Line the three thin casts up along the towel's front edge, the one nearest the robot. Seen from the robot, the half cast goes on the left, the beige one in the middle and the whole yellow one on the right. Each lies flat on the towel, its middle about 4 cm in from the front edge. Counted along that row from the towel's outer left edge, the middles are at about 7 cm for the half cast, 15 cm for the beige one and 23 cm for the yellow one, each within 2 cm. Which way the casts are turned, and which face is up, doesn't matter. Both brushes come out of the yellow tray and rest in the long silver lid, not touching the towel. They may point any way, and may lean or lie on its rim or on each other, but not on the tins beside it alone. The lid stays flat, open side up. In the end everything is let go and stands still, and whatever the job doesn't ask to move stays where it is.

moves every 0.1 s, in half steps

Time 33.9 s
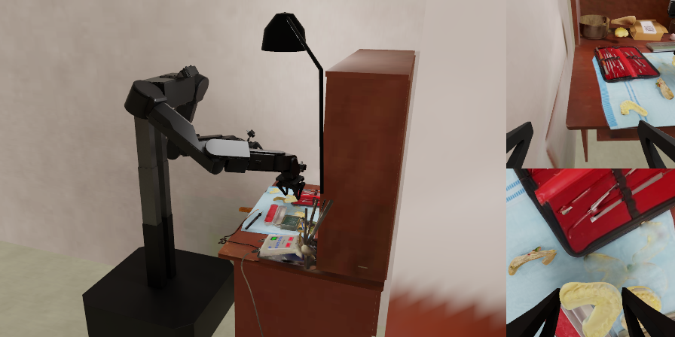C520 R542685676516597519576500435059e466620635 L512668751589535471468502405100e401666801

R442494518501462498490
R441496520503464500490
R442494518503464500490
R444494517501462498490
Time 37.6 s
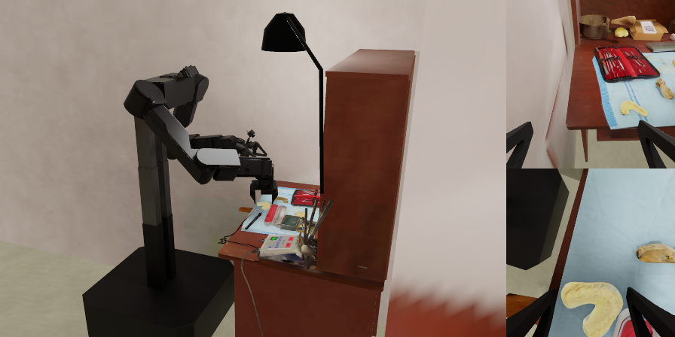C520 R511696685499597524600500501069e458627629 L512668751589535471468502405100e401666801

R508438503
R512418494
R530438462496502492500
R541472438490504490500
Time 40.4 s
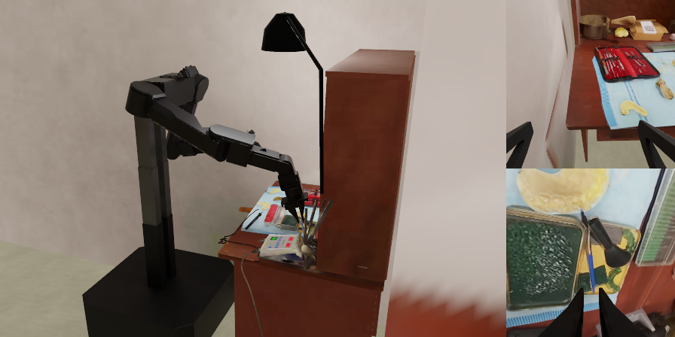C520 R547690630528596494596472492014e470604632 L512668751589535471468502405100e401666801

R502510491
R499510492
R501504493
R499504494
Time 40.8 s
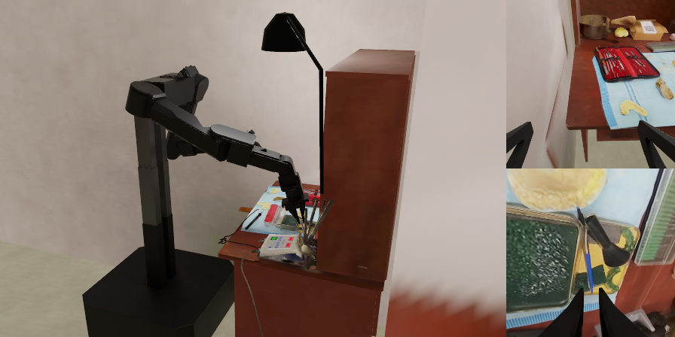C520 R547690629528596493595471492014e471604634 L512668751589535471468502405100e401666801

R499502494
R499502494
R499502494
hold
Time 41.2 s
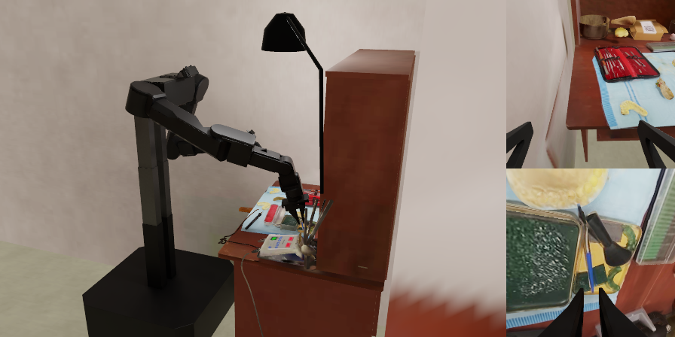C520 R547691629528596492596472492014e471604634 L512668751589535471468502405100e401666801

hold
hold
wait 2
R507502501
R512504502
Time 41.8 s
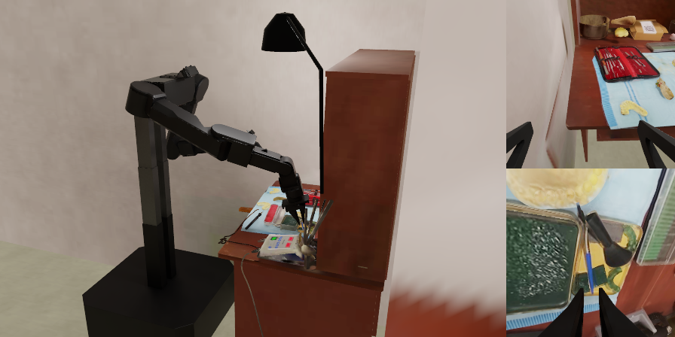C520 R547692629528596493596472492014e472604635 L512668751589535471468502405100e401666801

R506510502
R501512498
R497514490
R497516490
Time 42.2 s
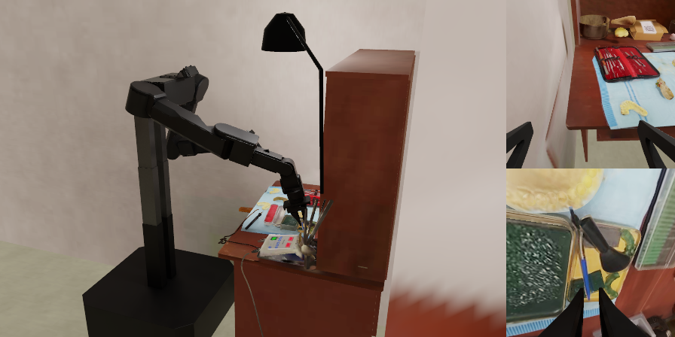C520 R549693629528596492595471492014e474605640 L512668751589535471468502405100e401666801

R496514499
R496516502
R494520501
R493518499
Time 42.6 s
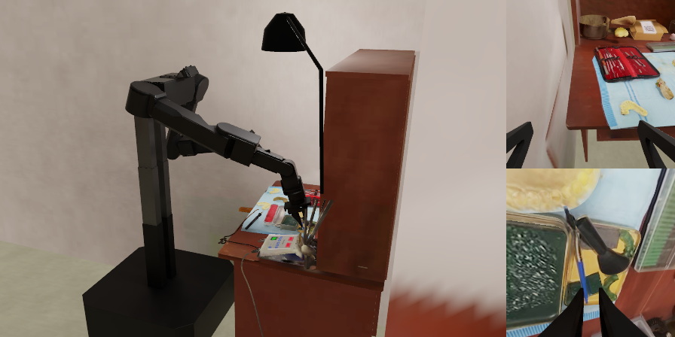C520 R550694629529595492595471492014e476605644 L512668751589535471468502405100e401666801

R492514501
R490512500500500503485
R490512500500500503485
R492512501
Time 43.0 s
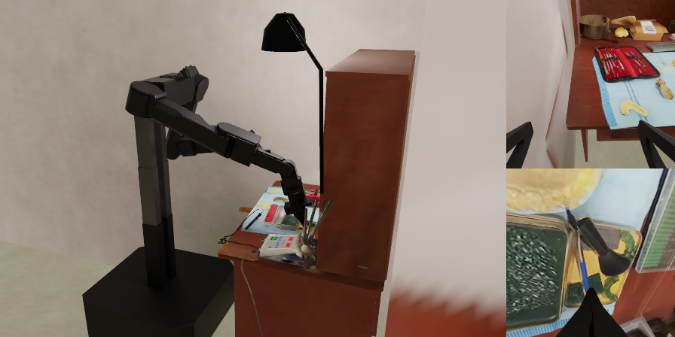C520 R550694629528596492595471492000e476605644 L512668751589535471468502405100e401666801

R493512499
R493508499
R494508501
R496508505e500504503
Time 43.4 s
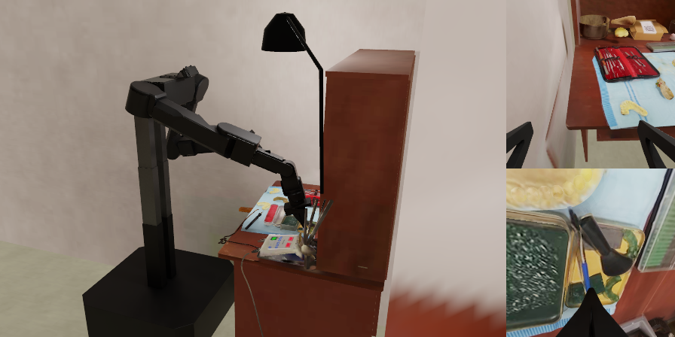C520 R549695628528596491595471492000e476605645 L512668751589535471468502405100e401666801

R495508503
R494508501
R496506502
R494506501
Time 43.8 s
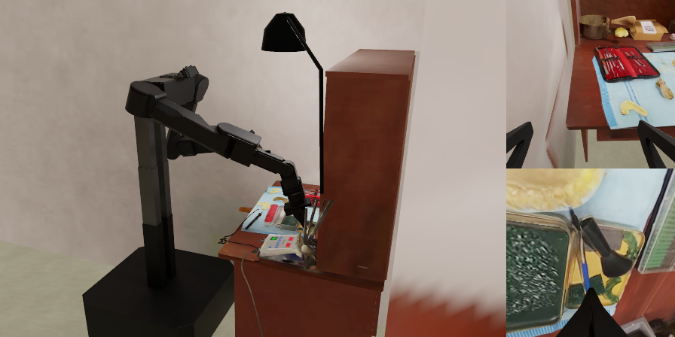C520 R549695628528596491595471492000e476605645 L512668751589535471468502405100e401666801

R494506501
R496506502
R496506502
R497500500
R500494500
R500486500
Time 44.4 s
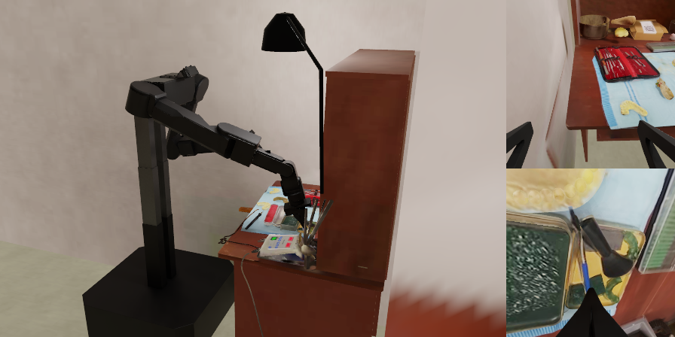C520 R549695628528596491596472492000e476605644 L512668751589535471468502405100e401666801

R503480500
R506474499
R507466498
R510466497502500497515
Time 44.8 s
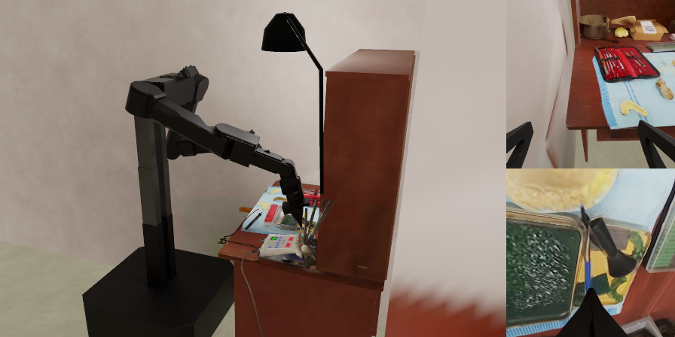C520 R547694628525596491596474491001e475605641 L512668751589535471468502405100e401666801

R514468498502498494515
R517476501499498494513
R519482502502498494500
R515486497
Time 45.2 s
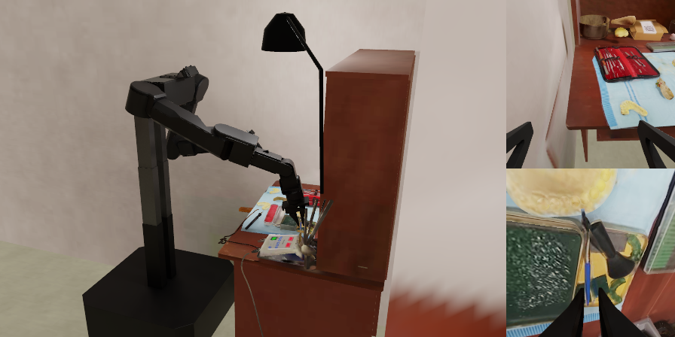C520 R547694629526596494596474491014e474605639 L512668751589535471468502405100e401666801

R513486493
R512484494
R512484497
R514484498
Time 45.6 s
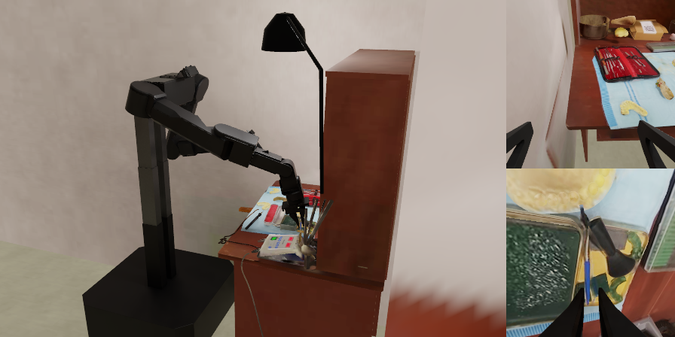C520 R547694629526596493596474491014e474605639 L512668751589535471468502405100e401666801

R512484497
R512484497
R510484497
R507488498
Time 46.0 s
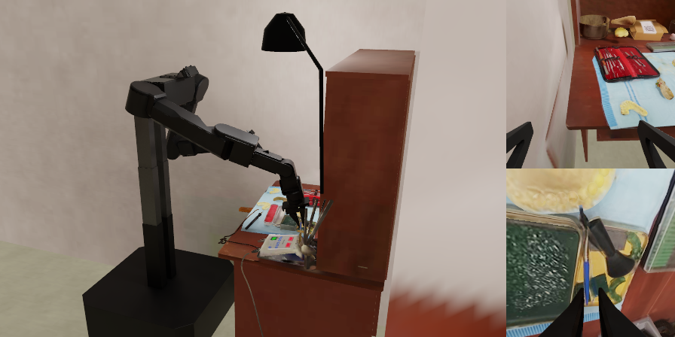C520 R547694629526596493596473491014e474605640 L512668751589535471468502405100e401666801

R508488499
R507490498
R505490497
R503496500
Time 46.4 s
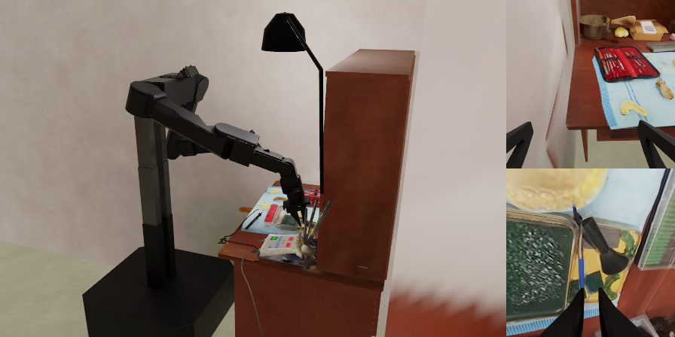C520 R548693629527596493596473491014e474605640 L512668751589535471468502405100e401666801

hold
hold
R495500496
R492500491
R487500490
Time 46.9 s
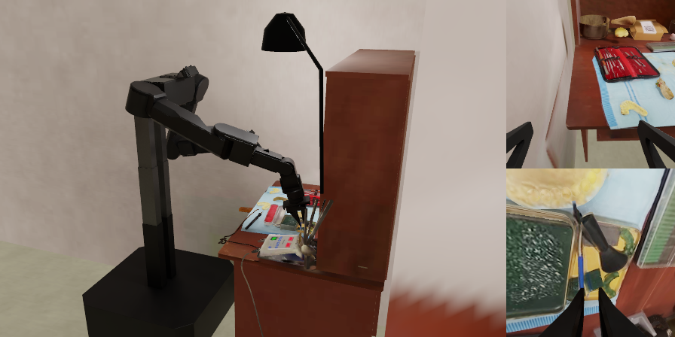C520 R548692628527596491596472492014e474605639 L512668751589535471468502405100e401666801

R486502489
R490508500
R494512508
R496512512
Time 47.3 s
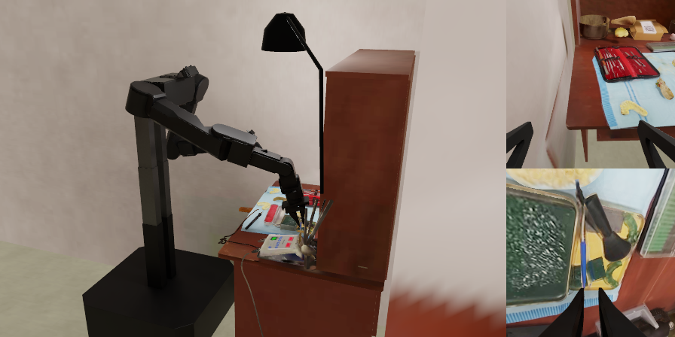C520 R547692625527596490596472492014e472604636 L512668751589535471468502405100e401666801

R495512506
R495510506
R494510508
R494510508
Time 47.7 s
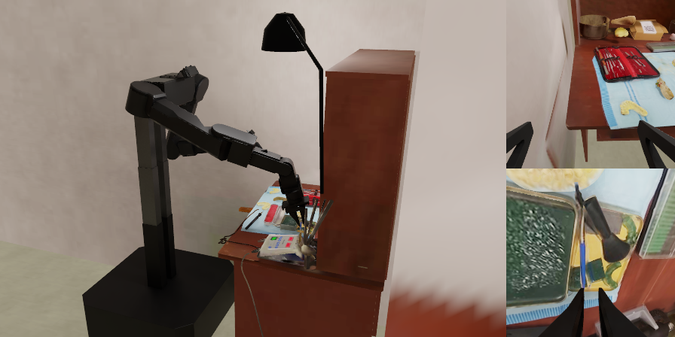C520 R547692626528596491596472492014e472604636 L512668751589535471468502405100e401666801

R493510505
R495510506
R495510503
R495508503
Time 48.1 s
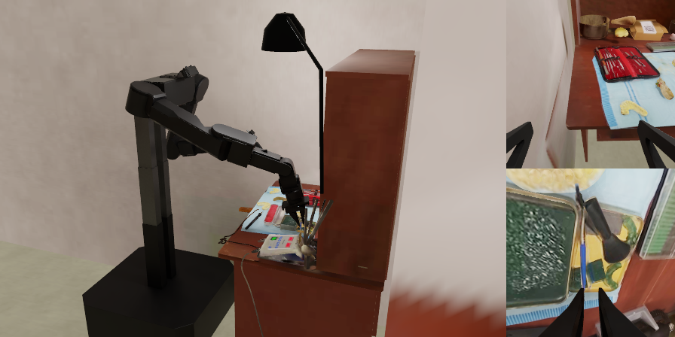C520 R547692626527596491596472492014e472604636 L512668751589535471468502405100e401666801

R495508503
R498506503
R499502502
hold
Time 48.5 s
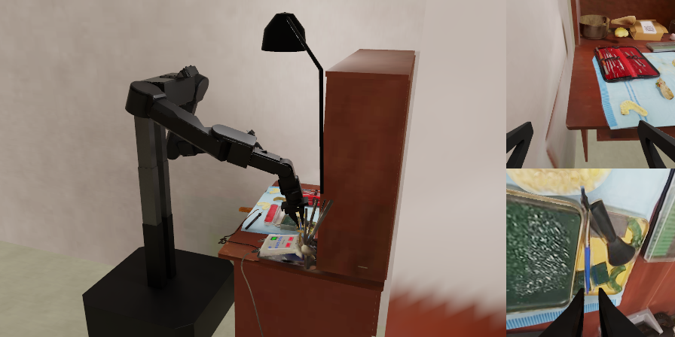C520 R546693626527596492596472492014e472605636 L512668751589535471468502405100e401666801

hold
R502500507
R503502512
R503502512
R502506514
R503510512
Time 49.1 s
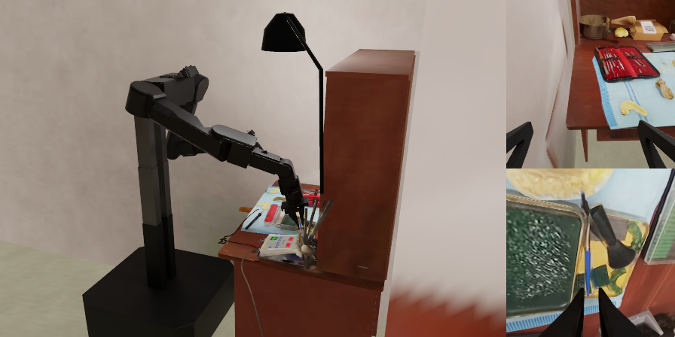C520 R547693627527596492596472491014e472605636 L512668751589535471468502405100e401666801

R505512509
R506512505
R502510491
R497506485494502501500
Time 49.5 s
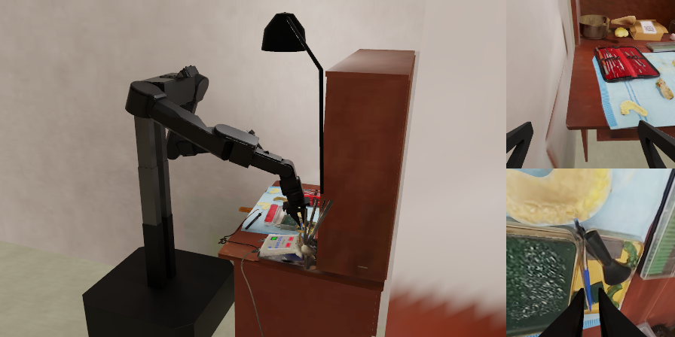C520 R548695630528596494596472492014e474606640 L512668751589535471468502405100e401666801

R495504483494502501500
R496502492
R496502489
R497500490
R497500490
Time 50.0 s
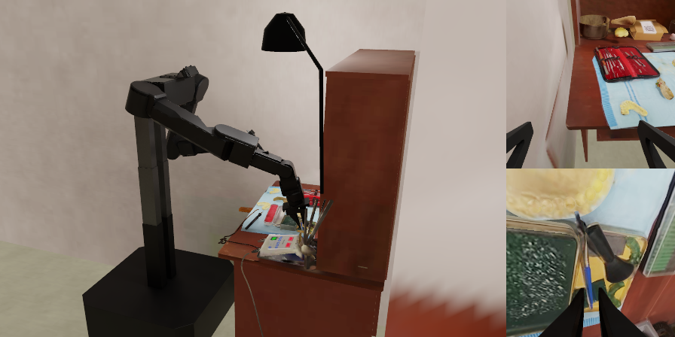C520 R548695630528596493596472491014e474606640 L512668751589535471468502405100e401666801

R498500493
R498500493
hold
hold
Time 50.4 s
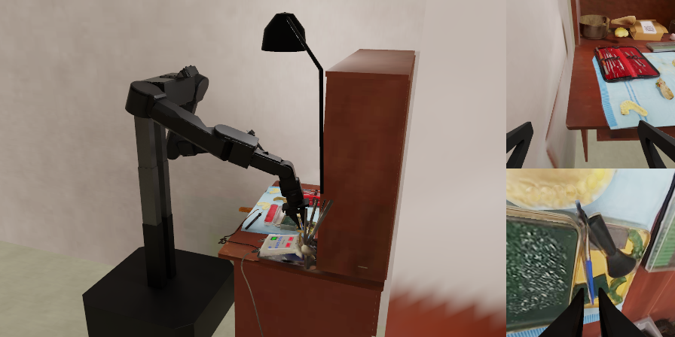C520 R547695628528596492596472491014e474606640 L512668751589535471468502405100e401666801

R502500504
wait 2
R502504501
R503510500
R502510501e514502534
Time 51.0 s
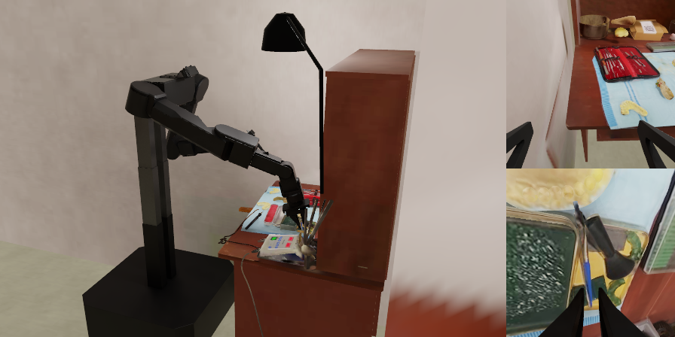C520 R548696628529596493595471492014e474606641 L512668751589535471468502405100e401666801

R500506503
R497504500498500503486
R499504502499500502486
hold
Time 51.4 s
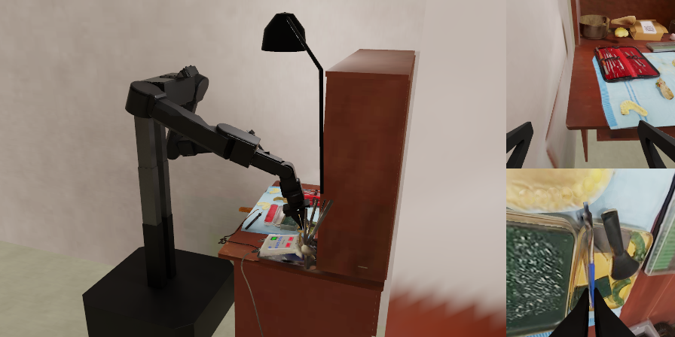C520 R548696628528596493595471491004e476606644 L512668751589535471468502405100e401666801

hold
hold
hold
hold
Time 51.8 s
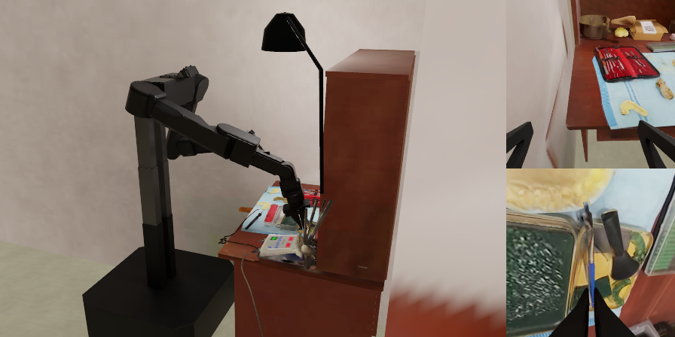C520 R548696628528596492595471491004e476606644 L512668751589535471468502405100e401666801

hold
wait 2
R503494500
R508486499
R512472497
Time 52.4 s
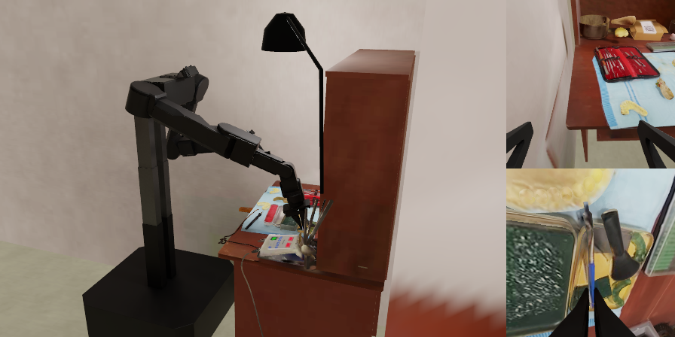C520 R548696628528596493596472492004e476606646 L512668751589535471468502405100e401666801

R514460496
R517444495
R519432495
R523416490503500492496
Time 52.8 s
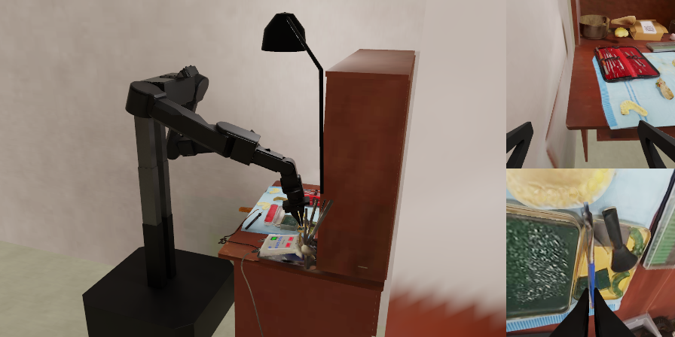C520 R547692628524597491596475491004e475603641 L512668751589535471468502405100e401666801

R524412496503500492496
R502436527504502498496
R482462552505504507496
R476478563509500507496
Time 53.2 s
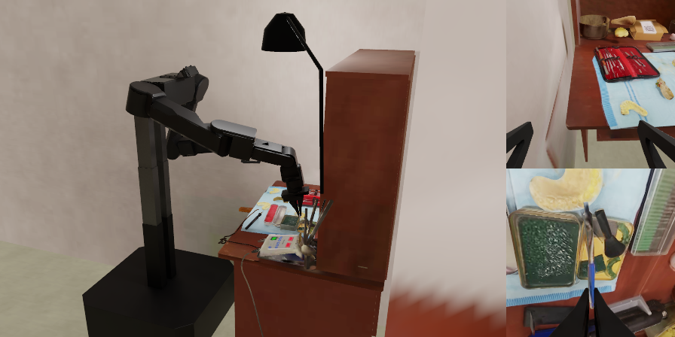C520 R545683632520597489597479488004e471601633 L512668751589535471468502405100e401666801

R469492565508504509496
R458498563508506512496
R463494553507504511496
R465490551505504509496
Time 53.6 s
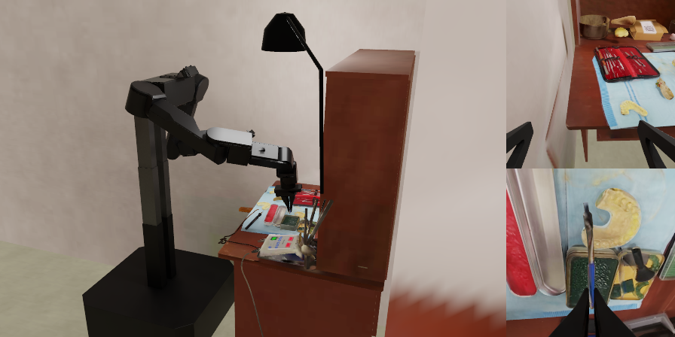C520 R537685643510599490598489484004e468607630 L512668751589535471468502405100e401666801

R464486555507506511496
R465492554508506509496
R472506542505506507496
R477512533503504505496
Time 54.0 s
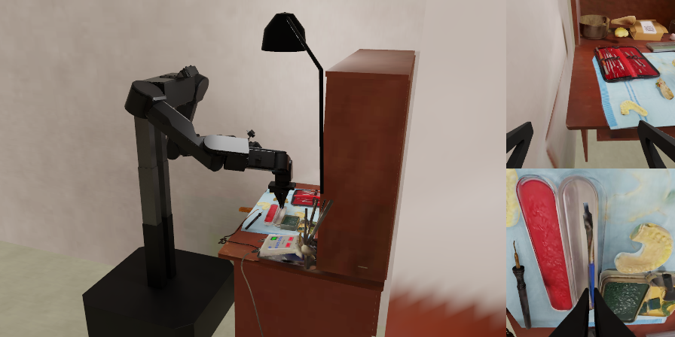C520 R529687654500600492598499478004e465615630 L512668751589535471468502405100e401666801

R482512529503502505496
R495512519
R506510512
R510510503
